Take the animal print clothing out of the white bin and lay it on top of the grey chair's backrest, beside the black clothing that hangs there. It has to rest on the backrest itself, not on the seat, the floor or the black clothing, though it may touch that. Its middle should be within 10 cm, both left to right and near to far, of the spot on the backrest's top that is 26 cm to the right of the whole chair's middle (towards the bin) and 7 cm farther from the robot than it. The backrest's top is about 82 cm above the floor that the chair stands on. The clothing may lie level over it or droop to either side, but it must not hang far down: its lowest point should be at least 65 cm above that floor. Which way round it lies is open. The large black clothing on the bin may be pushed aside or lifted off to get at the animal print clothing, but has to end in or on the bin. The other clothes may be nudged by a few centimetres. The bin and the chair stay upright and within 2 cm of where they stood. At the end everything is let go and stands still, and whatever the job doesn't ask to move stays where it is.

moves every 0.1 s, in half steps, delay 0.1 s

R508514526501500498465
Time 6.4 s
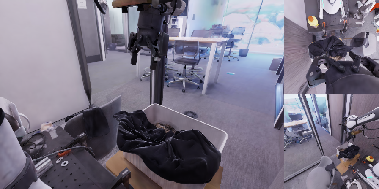C526 R498532362481597483432499573087e434427290

R514530550501502498465
R516532557501502498468
R519538572501502498477
R523542585503504499487
R526544594
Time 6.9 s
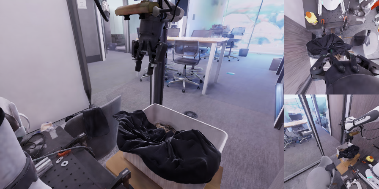C526 R499537368482597484431499573054e437428295

R521534579
R522536582503504499500
R522538586
R523540595503506499500
R519532579
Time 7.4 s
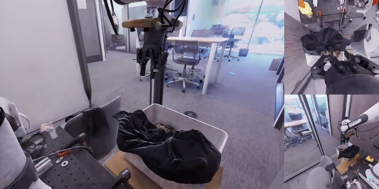C526 R503545381483597485432500573052e446430304

R522536582503506499500
R525540585
R526544594503504497500
R521534578
R523538580
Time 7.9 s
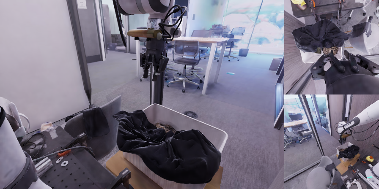C526 R506552394484598487433499574052e453434314

R526540583501504496500
R530542589501504496500
R526536577
R526534571
R524530564499504496500
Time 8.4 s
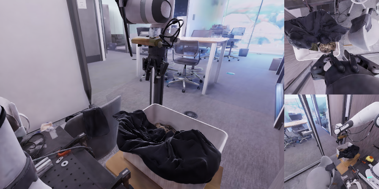C526 R509559406484598488433499575052e459440324

R522524557502504494500
R520520552
R516516544
R516514538
R516512533
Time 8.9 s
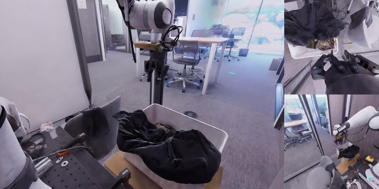C526 R511563413485598489434498575052e463444329

R515512531
R513510530
R511510529
R510508525
R509506518
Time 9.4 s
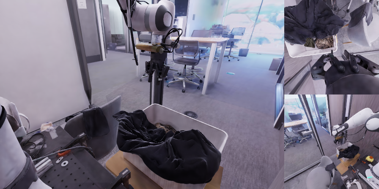C526 R512565417485598489434498575052e464447332

R508502513
R507500511
R506498508
R506498508
R504500508
R504500508
R504500508
R504500508
R504500508
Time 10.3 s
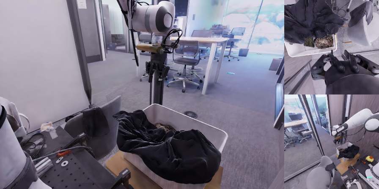C526 R513566418485598490434498575052e465448333

R504500506
R503500503
hold
hold
hold
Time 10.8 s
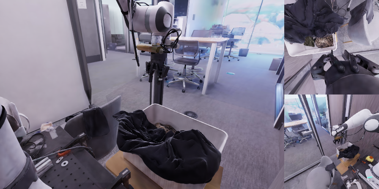C526 R513566420487599489435499576052e465449334

hold
R491504495489512496509
R482510491479524493509
R473514493474534491506
R469516493470538489500
R469518493470540489500
R473518493468540489500
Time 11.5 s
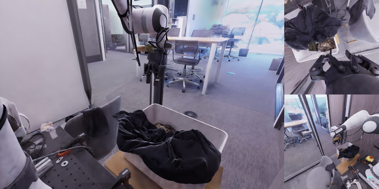C526 R509568418489597479449512585061e463451337

R475518491468540489500
R475518491468540489500
R475518493468540489500
R475516493468540489500
R477516494468540489500
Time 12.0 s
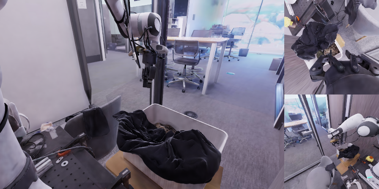C526 R503571416488592463474533591061e462456345

R476518496468540489500
R473518497468542489500
R471518498470542489500
R468518499471542492500
R466518501470542494500
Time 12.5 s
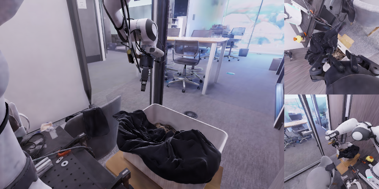C526 R498574414485584448501553585061e461465352

R466518501470544494500
R465520503470544494500
R464520504471544492500
R464520504471542492500
R464520504473542493500
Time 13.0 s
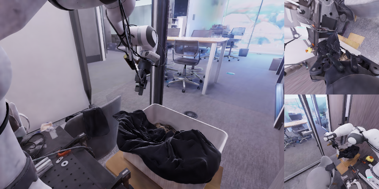C526 R492577412476574437527567569061e462477359

R464520504472542494500
R467522503472544494500
R469522504472544494500
R463540496470538500500
R459552490472532507500
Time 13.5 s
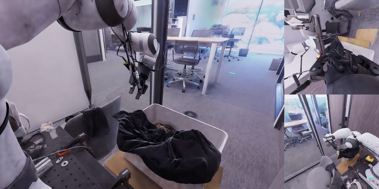C526 R486581411465563431548575545061e463490363

R467550491481524510500
R476552489487516512500
R482542491491512514500
R483534494492512516500
R484528497495510515500
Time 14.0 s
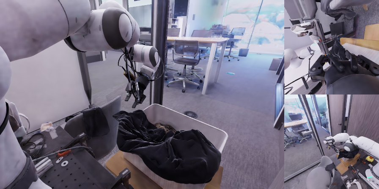C526 R481590407457553427550581529061e465505364

R487526500497510516500
R489522502499510515500
R488518504502510513500e517568487
R490516505502510513500
R490514503500508513500e514570484
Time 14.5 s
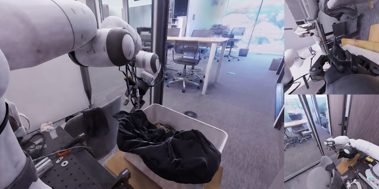C526 R479595405453547425547585523061e466516363

R493514502500508511500
R494512504503508510500
R496508505503508510500
R497500508505506510500
R497496508505506510500
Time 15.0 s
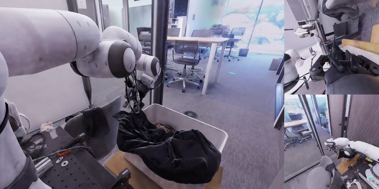C526 R478598404452545425546586521061e467524362

R498494506504506508500
R501494504504506508500
R501496504504506508500
R501496503504504508500
R501496503502504507500
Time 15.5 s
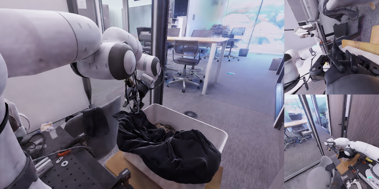C526 R478597405451545425546586522061e467525362

R501496503502504507500
R499496502502504507500
R501498503502504507500
R502498501502504507500
R502498501504504508500
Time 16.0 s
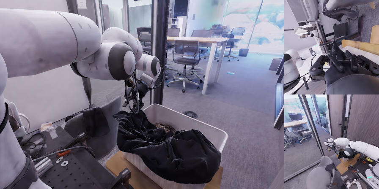C526 R478597405451545425546586522061e467525362

R501496503504506508500
R501496503504506508500
R501496503504504508500
R501496503502504507500
R501496503502504507500
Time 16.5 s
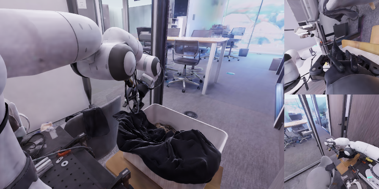C526 R478597405451545425546586522061e467525362

R501496503502504507500
R501496503504504508500
R501496503504504508500
R504498501502504507500
R502498501502504507500
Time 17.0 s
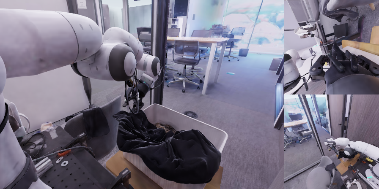C526 R478597405450545426546586522061e467525362

R502498501501502504500
hold
hold
hold
R499498502501502504500
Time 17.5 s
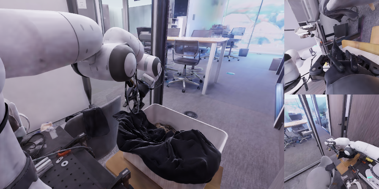C526 R478597405450545426545586522061e467526361

hold
hold
hold
hold
hold
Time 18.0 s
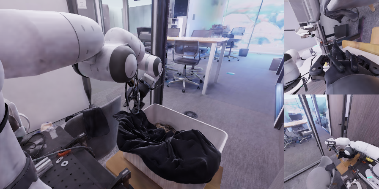C526 R478597405449545427545587522061e468526361

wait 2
R488508485497500503500
R480516474494502506500
R473520467490502509500e503432510
R472518465490502509500
R475510470493502508500
R479504476495504507500
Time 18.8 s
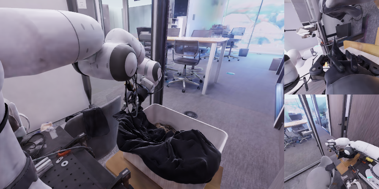C526 R475601400447539425542589517061e468524361

R484498484498502506500
R486496486500504506500
R485498488500504506500
R486502486500504506500
R484504486500504506500
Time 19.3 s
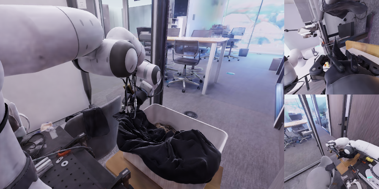C526 R473602397446535424540591513061e468522362

R487504489502504505500
R489500494503504503460
R492496497505502504460
R496494499506502502460
R497502497506502502460
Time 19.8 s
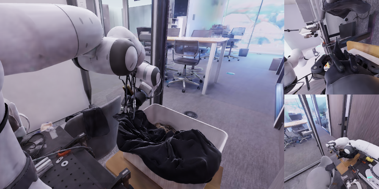C526 R472601396445533423538592511044e468520362

R498510495504502501460
R500518494504502499470
R500520494504502499471
R500520494504502499471
R500520494504502499472
R500520494
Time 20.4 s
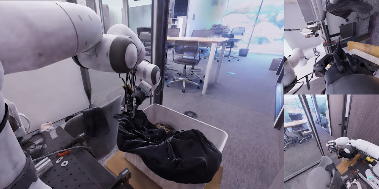C526 R471600396444532423537592512028e468519362

R500518494
R500518494
R500518494
R500518494
R500518494
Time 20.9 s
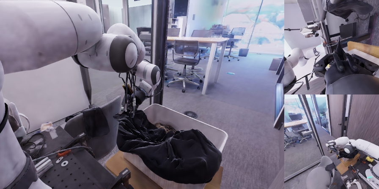C526 R471600396444533424537592513027e469518362

R500518494
R500518494
R500518494
R500518494
R500518494
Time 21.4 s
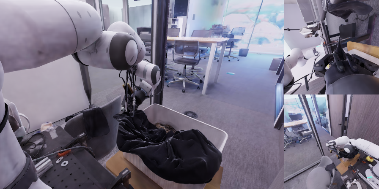C526 R471600396444533424537592514027e469516362

R500518494
R501486492507502505490
R501452490512502513490
R507410486517502519490
R507368479518502526490
R511340470520502528490
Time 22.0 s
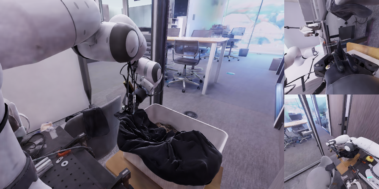C526 R473596397442536427532592520026e470508362

R513326464521502531490
R515326457523500531490
R517328453523498531490
R519330445520498533490
R521332442520496533490
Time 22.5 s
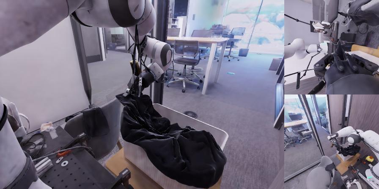C526 R479571394435538434516592536026e475486355

R524336438518496534490
R527338435518496534490
R528340432516496533490
R531342430516496533490
R534344429514496533490
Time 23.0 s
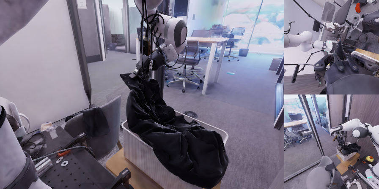C526 R487546386429537440500585552026e478471345

R535344430514496533490
R537344432515496531490
R538344435515494529490
R539342437513492528490
R538342439512492526490
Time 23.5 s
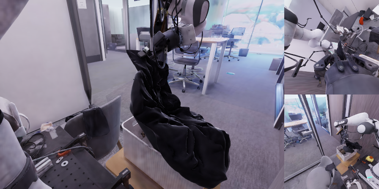C526 R496522375423532445486576563025e481463336

R538342441511490523490
R538342441511488523490
R533340442509484522490
R531338443508482520490
R525338447505476517490
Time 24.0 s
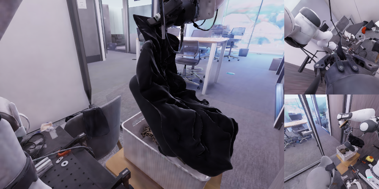C526 R503497365421527445474566571025e483461331

R524340451504472514490
R528364446505466510490
R536390441506464506490
R541434438511460504490
R541464438514460503490
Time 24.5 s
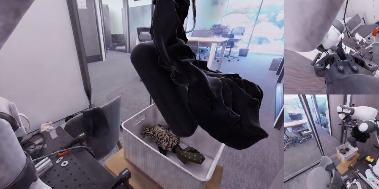C526 R507473355433528431457561567024e485464333

R539484433516458502490e469412432
R536494428518454498490e454388409
R533498420515452495490
R524498413512450491490
R521508406506460494490
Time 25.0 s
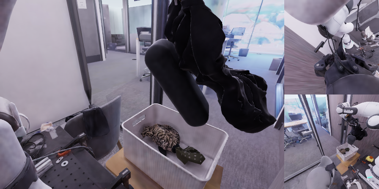C526 R517475348453542422441551563023e482455325

R522520397504472495490
R522530395503482497490
R526538397503486499490
R525542401505488498490
R520540407507488498490
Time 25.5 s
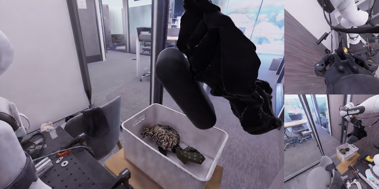C526 R525484335466550421433547558023e473442310

R518538413507488498490
R515538416509490499490
R514536420511490498490
R515538421511490498490
R517536421511490498490
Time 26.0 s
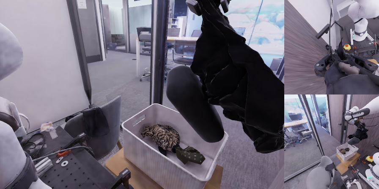C526 R532496321471557423430543557023e466436302

R517534421511490498490
R519536424513490498490
R520536424513490498490
R522534427513492498490
R524542428514492496490
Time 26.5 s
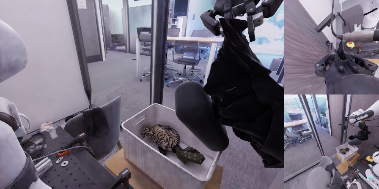C526 R538506309476564427427538557023e459432299

R527556429514492496490
R527564429514492496490
R525566428513494498490
R525558430516498497490
R525550435516498497490
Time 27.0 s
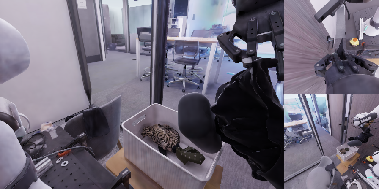C526 R543518299480571432424532556023e455431297

R524550443518502496490
R524554451520502497490
R520554461520504497490
R518536473516504497490
R517532483510504497490
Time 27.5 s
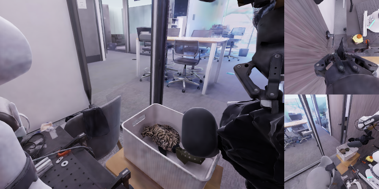C526 R547533289479579442423524559023e456431294

R516528491505502498490
R515528495
R515524495
R515520493
R516514491
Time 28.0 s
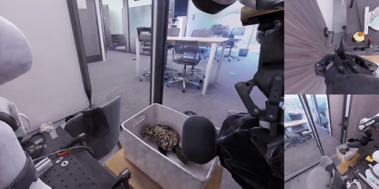C526 R548542287478582446423520561022e459432292

R516510491498502495490
R516506491498502495490
R519506490496504494490
R519504490496504494490
R517500489496504494490
